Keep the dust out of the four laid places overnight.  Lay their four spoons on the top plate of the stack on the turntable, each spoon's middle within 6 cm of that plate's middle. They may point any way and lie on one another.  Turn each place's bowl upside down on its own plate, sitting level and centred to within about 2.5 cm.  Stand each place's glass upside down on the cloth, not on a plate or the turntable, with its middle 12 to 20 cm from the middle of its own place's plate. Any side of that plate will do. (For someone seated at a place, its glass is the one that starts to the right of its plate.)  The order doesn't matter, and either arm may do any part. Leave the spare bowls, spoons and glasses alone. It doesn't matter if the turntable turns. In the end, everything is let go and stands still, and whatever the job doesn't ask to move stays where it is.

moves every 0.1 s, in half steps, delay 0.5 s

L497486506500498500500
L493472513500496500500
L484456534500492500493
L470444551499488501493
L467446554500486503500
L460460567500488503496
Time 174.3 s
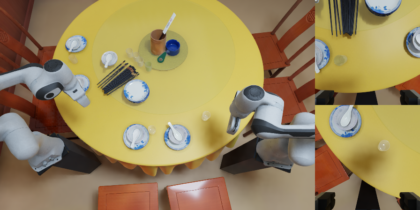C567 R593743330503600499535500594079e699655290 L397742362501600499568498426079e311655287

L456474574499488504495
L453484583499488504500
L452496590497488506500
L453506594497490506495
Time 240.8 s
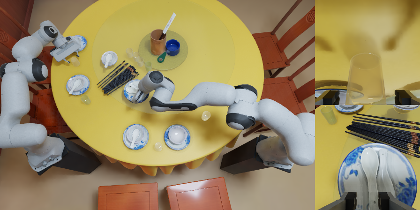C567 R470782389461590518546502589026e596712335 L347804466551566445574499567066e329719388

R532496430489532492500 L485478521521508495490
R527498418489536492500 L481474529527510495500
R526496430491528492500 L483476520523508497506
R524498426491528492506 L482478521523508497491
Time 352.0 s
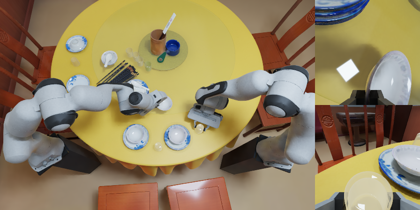C567 R565806334468557424408500539047e622671334 L499796372536590523578457546004e399683327

L504500501
hold
hold
hold
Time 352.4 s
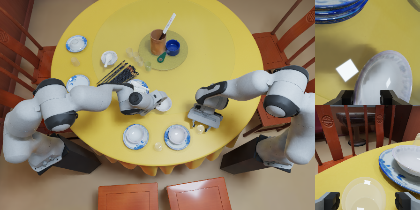C567 R565806334468557424408500539067e622671334 L499796372537590524577456546028e399683327

hold
hold
hold
hold
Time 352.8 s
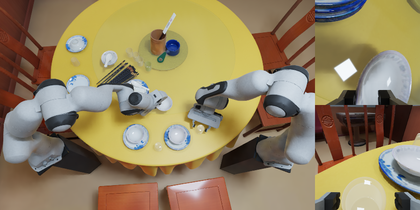C567 R565806334468557424408500539066e622671334 L500796372538589524576455547026e400684327

R504502499
hold
hold
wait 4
L494488497
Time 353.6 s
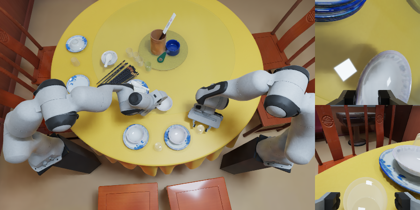C567 R565806334468557425408500539066e622671334 L500796372538589524576455547026e400684327

L490478493
L477452489500498503500
L466424484497494506500
L447406485496484513509
L429398487492476520509
L429418487492478520505
R502492507 L416430491490474521507
R504484515 L402444497489468526507
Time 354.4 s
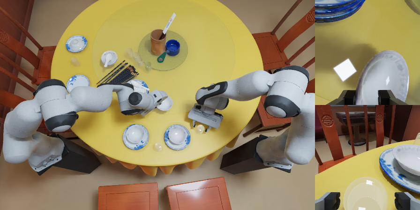C567 R565806334468558425408500539066e622671334 L500795372539589525575454547026e399683326

R506484517 L409462498490472521505
R512466528 L402466500490470524507
R517452537500496500500 L394470503490468524507
R517452534 L405474500492472523505
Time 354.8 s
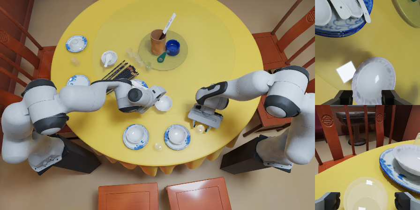C567 R565806334468558425408500539066e622671334 L496782372531591527573459555035e393674321

R509440534507492501494 L400476503492470523507
R502432533513488501494 L391478503490468524507
R499440524511488500500 L402482503493472521505
R481440523520484500496 L397484503492472523508
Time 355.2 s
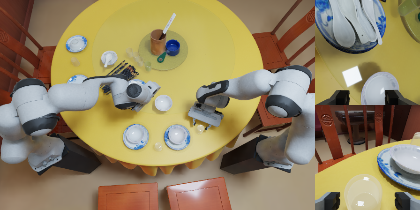C567 R565804337468559426408500539066e623670333 L488777374520594527568467565042e388669319

R465444522527478498495 L391486506493468524508
R463458517525480497500 L402488503495474523505
R445462519528478497496 L398490504495472523507
R435468524531476497500 L393492504495470526507
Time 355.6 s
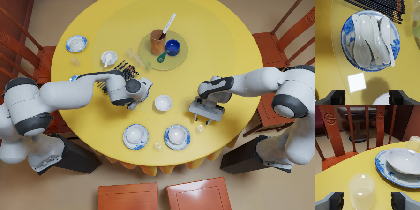C567 R566796343471563428407498536058e628665331 L475774377504597525558477578052e383665318

R444478523528478497500 L404492501495474523505
R434482525530476495500 L400494503495472523506
R428486528531474494496 L395496504495468526506
R437490528525478494500 L404496501495474523500
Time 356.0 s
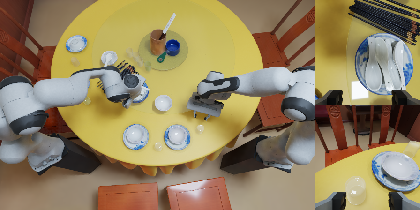C567 R562787346477571434404494527051e632661327 L463773380490597522548485587060e380663318

R427496529527476493491 L401498504495472523500
R420502534528474491500 L395500504493470524500
R428512534525478491500 L405500503495472523500
R420516534525476491500 L401502504495470523500
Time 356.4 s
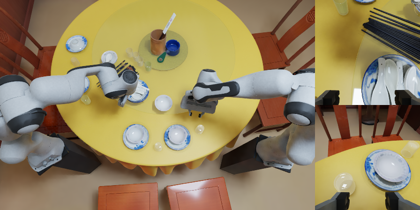C567 R554782348485581444401492514043e632660323 L452774383478596517535492593068e378662319

R416518535527472490500 L397506506493468524500
R426520534522476488500 L410506504493474521500
R418522535524474487496 L407512504492472523500
R416522535527472484500 L402516506492468526500
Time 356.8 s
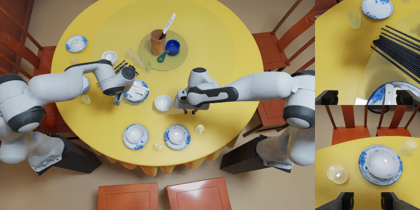C567 R546778351492588453400492503033e630661322 L441775385467594511523497597069e377661319

R426522534521476484500 L414518503492472523500
R420524534522474483500 L412524504492470526500
R417528537524472481500 L410530504490468527500
R427528535521476481500 L419526503493472524500
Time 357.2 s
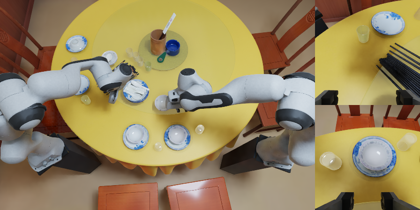C567 R534776354500594467401496489033e623665321 L428776388455589503507500600069e377661321

R421534535522474480500 L418532504492470526500
R416538538524472478500 L412534504492468528500
R426536536521476481500 L424530501492470526500
R423544536522474480500 L424538504490470527500
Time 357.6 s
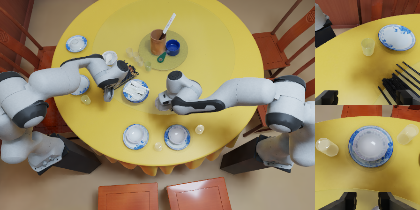C567 R524776357507598480403502476026e616670320 L416778390446584494492503600069e378662323

R424550538524474478500 L428540502490470527500
R431550536521476478500 L436538502490472527500
R442556533520476480500 L443540501492474526500
R452558532517478480500 L456538499492478523500e530542538
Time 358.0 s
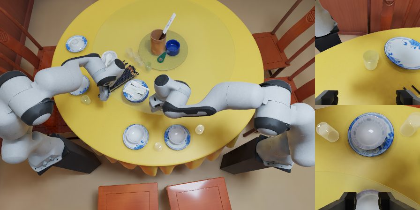C567 R514776360515599493407512464026e608678320 L405782391439577483477503597069e381665326

R465556530515480481500 L465534496492480520500e526538534
R471552527511482483500 L472528495492484517500
R478546526508484486500 L477522495492486514500
R483538523507486487500 L483516492493488513500
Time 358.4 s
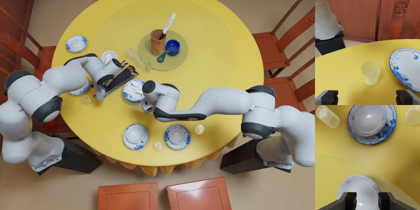C567 R504779363522597506413522456026e600690320 L395788392434570472464503593069e385670330

R489536523505488489500 L487514490493490510500
R493534521505488489500 L489514489493490510500
R496536518504488487500 L489514489493490510500
R499538518504488487500 L487516490493490510500
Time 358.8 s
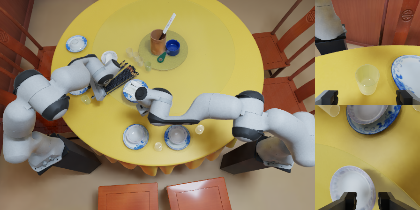C567 R499783364526595514417530452026e595699319 L390793393431564466456501590069e389674333

R500536517503490489500 L490512490492490509500
R502532516503492489500 L491508492493492507500
R504526515501494490500 L494504492493494504500
R504522515500494492500 L496500490493496504500
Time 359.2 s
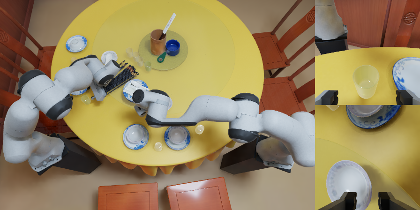C567 R497786365528594519420534450026e592706319 L387796393430561463453499588069e391677335

R504522515500494492500 L497498489493496504500
R506522514500494492500 L497498489493496504500
R504520513500496494500 L497500492494496503500
R500514511 L496500496
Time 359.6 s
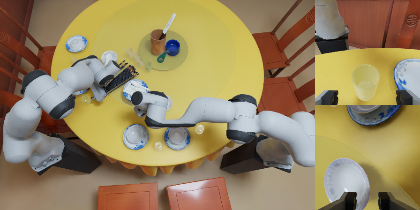C567 R496788366529593521422536449026e591709319 L386797393430559461451499587069e393679336

R499504507
R497496506
R499492501
R499494499
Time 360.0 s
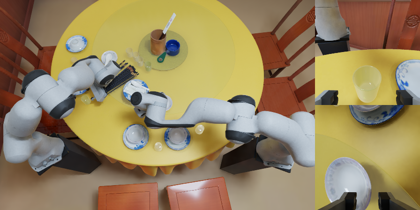C567 R497789366531592522424538448026e591711319 L386797392429558459450499586069e393680337

R500498497
R501500496
R501502496
R501502496
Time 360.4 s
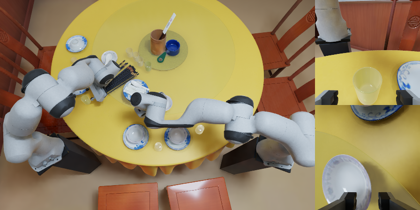C567 R497791368533592523425540447026e590714320 L386797392430557457448500586069e392680338

R503502497
hold
hold
hold
hold
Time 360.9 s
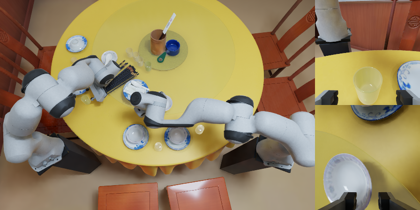C567 R496791368532592523425539447026e590714320 L386797392430557457449500586069e392680338

hold
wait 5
R500496497
R499496499
R500504500 L499506499
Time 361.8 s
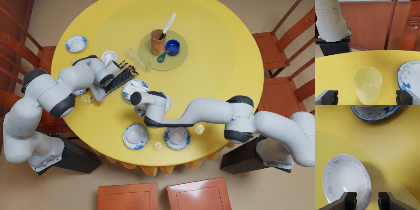C567 R496791368532592522425539447026e590714321 L386797392430557457449500586069e392680338

R501512504 L494514497
R504528507 L486526495
R507540513503500503500 L477536489
R510546515 L469542483
R513548515 L464544479
R510540513 L461542477
R507530510 L464538476
R503520508501502501496 L471532481
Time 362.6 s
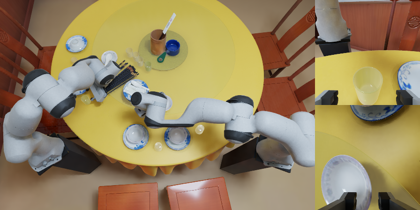C567 R497793368533592522425539447026e591714321 L385798391429556457449500586069e393681338

R500514506 L477526483
R497510506501502501495 L487518487
R497510506 L491514492
R496508507 L496512493503500494496
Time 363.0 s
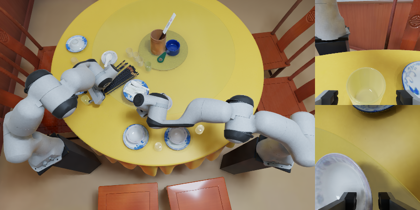C567 R499799370532592523425539446026e591714321 L380803389428555457449500586069e394682338

R496508507 L497510494503500494500
R496508507503502503480 L499510496
R494508506503502503480 L500508494
R496508504501502504491 L500506494
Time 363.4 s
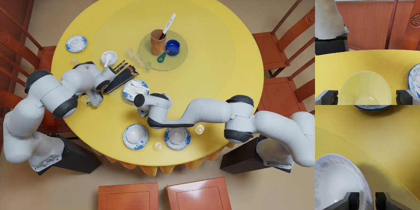C567 R500800370533592522426540446020e591714321 L377806387428555457448499586069e394683338

R496510504500500503492 L500502494
R497510503500500503492 L501500496
R497510503 L501498499499500499478
R497510503 L501496499499500499478
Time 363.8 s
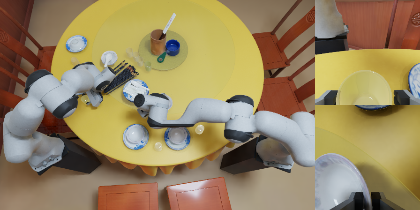C567 R500800370533592523425540447008e591714321 L377807387429556458449499586063e394683338

R500510503 L501494499499500499490
R500510503 L500496500499500499493
R500510503 L500496500499500499493
R500510503 L500498500499500499493
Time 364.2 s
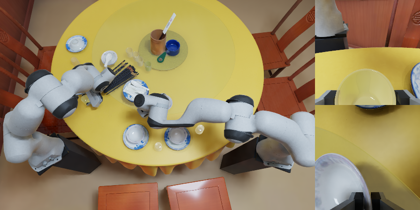C567 R500800370532592523425540447008e591714321 L376808387429557458449499586063e394683338

R500510503
R500510503
R500506503
R500502503
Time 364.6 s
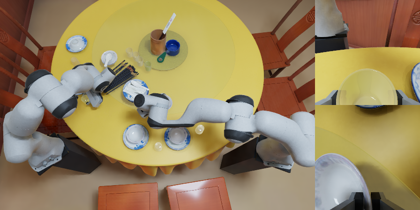C567 R499800370532592523425540447008e591714321 L377808387429557458449500586050e394682338

R500488503 L499494501501500496490
R500472503 L499490501503502494490
R500458503 L499482501507502490490
R501450499 L499478501507502487490
R504450496499500499494 L496476501508502489490
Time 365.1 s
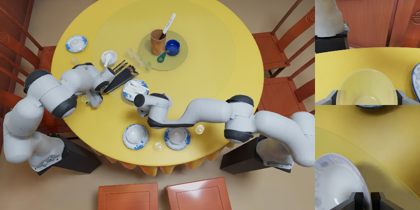C567 R499800370532592523425540447008e591714321 L377807386430557458448500586050e393682338

R508456491497500497495 L496476501507502490490
R511460491 L496480501507502493490
R513460493497500494500 L494484503506502494490
R514460494497500494496 L494486503506504497490
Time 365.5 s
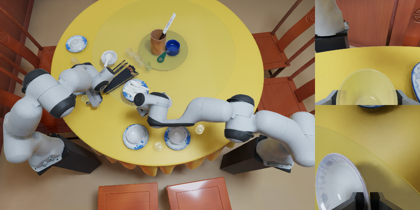C567 R499797371531592524424539448005e591713321 L377807386432560458448500586050e392680338

R513460496497498494496 L494488503506504497490
R514460497498498493496 L494488503506504497490
R514464497498498493496 L494490503504504499490
R514470494498498493496 L494492503504504501490
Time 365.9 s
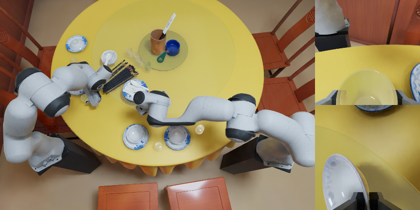C567 R498794371529593524423538448004e591710321 L378804386435565459447501585050e389676337

R513476496497498494496 L494494503504506501490
R513478496497498494496 L494496503503506503490
R513480496497498494496 L493496504503506503490
R513480496497498494496 L496496504
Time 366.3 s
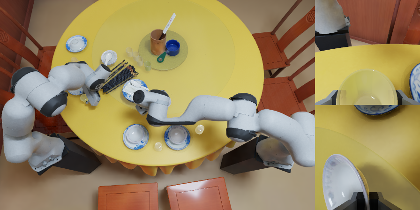C567 R498790371529593524423538448004e592709321 L378803386438568460447502585050e387673336

R511482497497498494496 L497496503
R508486497
R504492499
hold
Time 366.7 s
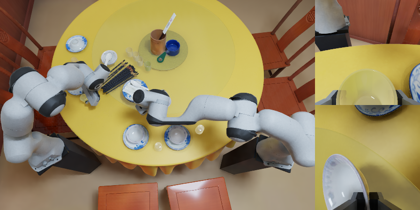C567 R498789371530592524423538448004e592708321 L377803386438568461447501585050e386673336

hold
R500506500
R499504499
hold
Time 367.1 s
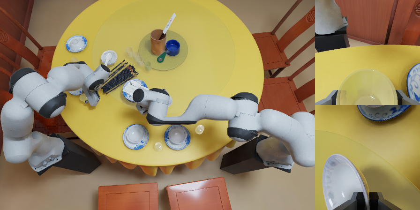C567 R499787371532592523424539447004e592707321 L377802386437568463449500586050e386673335

hold
hold
hold
hold
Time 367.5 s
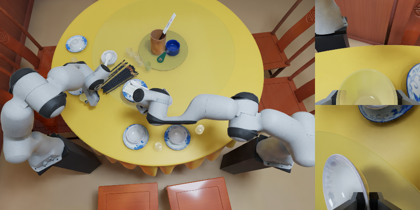C567 R500787370532592523425539447004e593706321 L377802387437568463449500586050e386672335

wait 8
R496500501 L500500500500500494490
R497500503 L500498500500502489490
R497502503 L499494499500504475490
R497502503 L496490496497506463490
L493488490496506452490
L493486485496506446490
L493486482498508442490
L494488477498508442490
R500502503 L495492476501510442490
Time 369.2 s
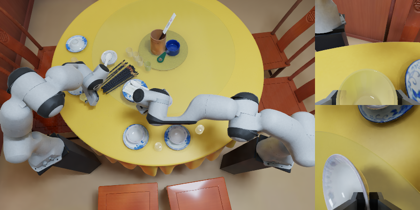C567 R500787370532592523425539447004e593706321 L377802387440572464452503588050e384671335

R500502503 L495494476502512443490
L495498476505512443490
L495500479506514445490
L494504480509514445490
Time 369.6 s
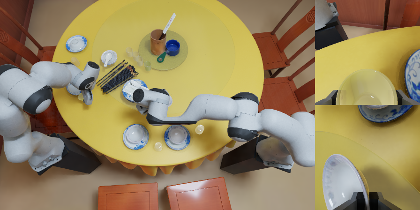C567 R499787370532592523425539447004e593706321 L375801388457584467459515590050e374664334

L493506482511514446490
L491508483512514447490
L490512485513516449490
R501488493506502500496 L491514486518516450490
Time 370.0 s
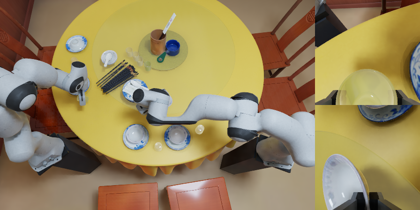C567 R499787370532592523425539447004e592707321 L374801386477593470470523593050e364658334

R503476489510506501496 L493516490519518452490
R508452472521510504496 L494518492519516454490
R512428456530512504496 L497520494521516456490
R519428452528512502496 L499518499516512466490
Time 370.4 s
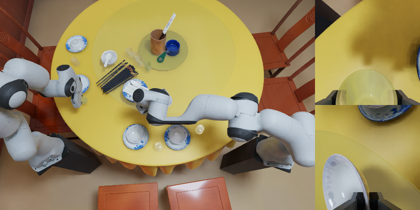C567 R499787371532592523425539447004e592707321 L373802383505597476486525596050e357656334

R530422440528512505496 L504522499514510469490
R542422437530514507496 L508526500512510470490
R549428441528514508496 L510528501512510470490
R554428436530514509496 L509534503511508474490
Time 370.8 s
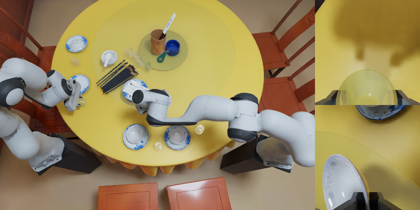C567 R498785370531591527423541452004e592706319 L371804381528595484500517599050e354656335

R557428433530514512496 L509536506508506477490
R557434436527512512496 L511536508505504483490
R560434433527512515496 L513532513503502486490
R561434431527512518496 L514530514501500490490
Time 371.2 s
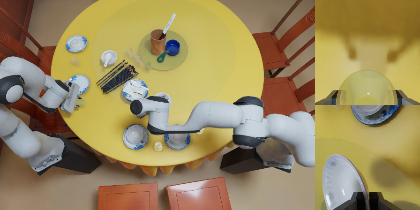C567 R497774363530587540418545464004e594698311 L370805380542590491508507599050e352656337

R560438438526510517496 L516528515500500494490
R560438435526510519496 L514524514
R561436434526508522496 L514520514
R559442440523508522496 L514518514500498494490
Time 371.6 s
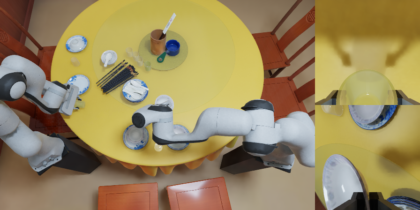C567 R500764353527581552413544477004e599688303 L369808379549587493512501599050e353657340

R558440437522506524496 L514518511498498493514
R560438435522506524496 L514516511498498493514
R559444443520506522496 L510516510499498496512
R560442441520506525496 L506512508500498503500
